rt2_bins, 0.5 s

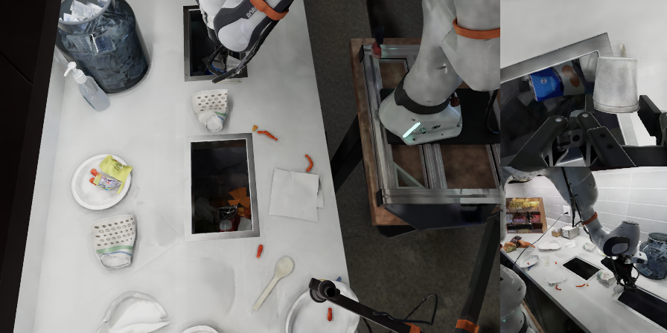R 499 -141 68, 1 -3 -100, 26 97 -3, 48. Camera 431 499 904, 0 -36 -93, -100 0 0

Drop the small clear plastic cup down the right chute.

0 152 94 121 128 128 128 118
